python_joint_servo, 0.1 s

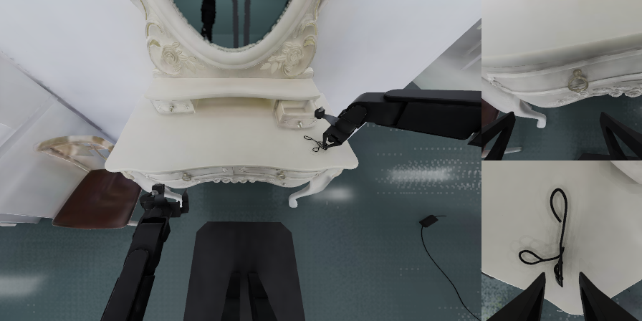R joints -78 55 106 -90 -79 6 64, 541 -320 40, 1 0 -100, 69 -73 1, 39. L joints -35 -8 6 116 1 3 -23, 363 285 -40, 84 13 -52, 5 -99 -16, 99. Torso joints 100. Base. Camera 216 23 466, 49 0 -87, 1 -100 0
right.servo_j([-1.357, 0.963, 1.842, -1.563, -1.387, 0.099, 1.114])
right.gripper.move(0.039)
left.servo_j([-0.614, -0.148, 0.101, 2.022, 0.024, 0.045, -0.410])
left.gripper.move(0.099)
torso.move(0.100)
base.move(0.000, 0.000, 0.000)

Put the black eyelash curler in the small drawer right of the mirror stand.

right.servo_j([-1.345, 0.956, 1.845, -1.553, -1.382, 0.099, 1.102])
right.gripper.move(0.040)
